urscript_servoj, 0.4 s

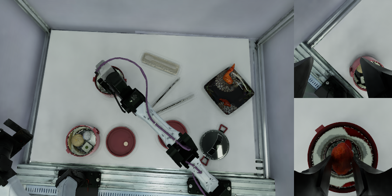R joints 47 147 133 -20 -1 -2, 460 192 125, 56 63 -54, 76 -65 2, 38. L joints 46 61 72 -62 0 0, 170 488 256, 44 46 -77, 72 -69 0, 89. Camera 197 -1 1009, 21 1 -98, 6 -100 0
servoj([0.8120, 2.5602, 2.3289, -0.3482, -0.0225, -0.0324]) # right
rq_move(147) # right
servoj([0.8004, 1.0638, 1.2560, -1.0837, -0.0020, -0.0021]) # left
rq_move(3) # left

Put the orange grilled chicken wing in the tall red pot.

servoj([0.8147, 2.6322, 2.3709, -0.2476, -0.0009, 0.0059]) # right
rq_move(255) # right
rq_move(0) # left
